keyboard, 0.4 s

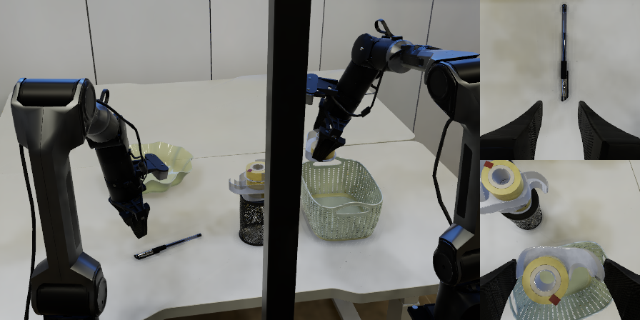R 163 537 1109, -39 91 16, 13 -12 98, 93. L -204 660 981, 14 98 10, 52 1 -86, 39. Camera 737, 0 47 89, 100 0 0

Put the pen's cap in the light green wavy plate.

R> a32 r6 s27 k5 e26 x11 L> x1
